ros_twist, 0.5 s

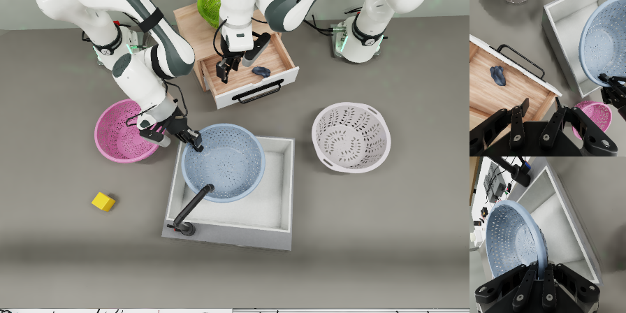R 498 -126 163, 32 43 -84, -42 -73 -53, 12. L 271 -17 249, 11 -13 -99, 83 -53 16, 64. Camera 843 23 1026, -34 -3 -94, 1 100 -4

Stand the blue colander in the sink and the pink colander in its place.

right_twist: {linear: {x: 0.023, y: 0.034, z: -0.056}, angular: {x: 0.00, y: 0.00, z: 0.00}}
right_gripper: {position: 0.000}
left_twist: {linear: {x: -0.074, y: 0.090, z: 0.002}, angular: {x: 0.10, y: 0.09, z: 0.32}}
left_gripper: {position: 0.065}
